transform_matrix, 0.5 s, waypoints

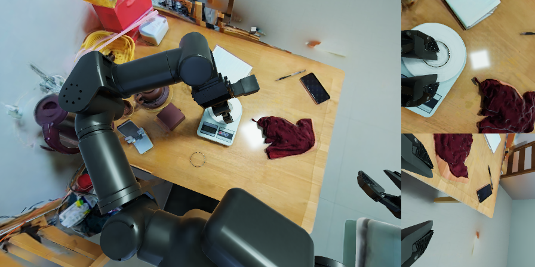R 371 -441 117, 74 32 -59, 38 -93 -4, 82. L 419 97 73, 18 -30 -94, -83 -55 1, 29. Camera 172 120 700, 20 8 -98, 34 -94 -1
right matrix: 0.562 0.377 0.736 0.371 0.196 -0.926 0.324 -0.441 0.803 -0.037 -0.594 0.117; gripper: 0.082
left matrix: 0.521 -0.833 0.184 0.419 -0.779 -0.553 -0.297 0.097 0.349 0.011 -0.937 0.073; gripper: 0.029

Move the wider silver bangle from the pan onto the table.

left matrix: 0.518 -0.834 0.188 0.420 -0.782 -0.552 -0.289 0.099 0.345 0.003 -0.938 0.060; gripper: 0.030
